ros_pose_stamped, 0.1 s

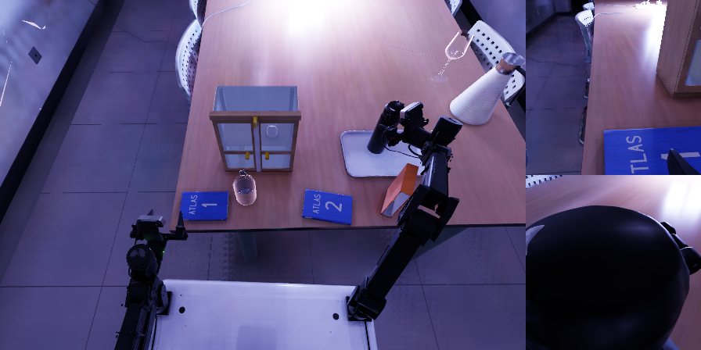R 571 -442 191, 80 53 -28, 55 -83 -1, 66. L 243 294 126, 99 -2 -12, -3 -100 -2, 87. Camera -100 -38 962, 51 3 -86, 3 -100 -2
right_pose: {position: {x: 0.5714, y: -0.4420, z: 0.1910}, orientation: {x: -0.768, y: -0.228, z: -0.572, w: 0.175}}
right_gripper: {position: 0.0662}
left_pose: {position: {x: 0.2427, y: 0.2938, z: 0.1261}, orientation: {x: 0.749, y: -0.018, z: 0.663, w: 0.000}}
left_gripper: {position: 0.0872}

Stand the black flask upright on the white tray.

right_pose: {position: {x: 0.5842, y: -0.4619, z: 0.2053}, orientation: {x: -0.756, y: -0.232, z: -0.586, w: 0.177}}
right_gripper: {position: 0.0255}
left_pose: {position: {x: 0.2427, y: 0.2939, z: 0.1261}, orientation: {x: 0.749, y: -0.018, z: 0.663, w: 0.000}}
